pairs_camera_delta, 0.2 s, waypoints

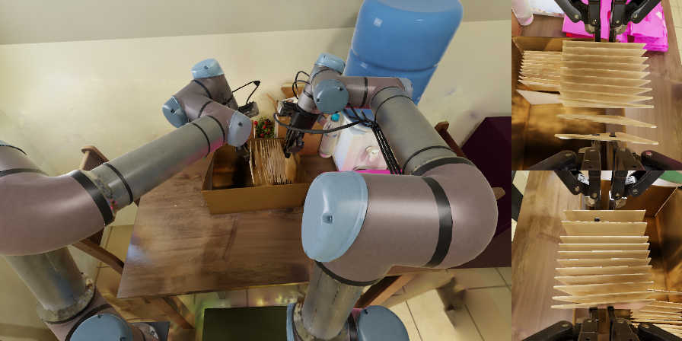R 102 -58 890, -31 73 61, -8 -66 75, 11. L -27 -48 885, 33 69 64, 9 65 -75, 12. Camera 897, -2 -64 -77

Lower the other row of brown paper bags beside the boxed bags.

R: position x=+0 y=+45 z=+47 rotation rx=+0.0 ry=-0.3 rz=+0.2 | L: position x=+5 y=+45 z=+48 rotation rx=+0.1 ry=+0.3 rz=-0.1 grip=+1
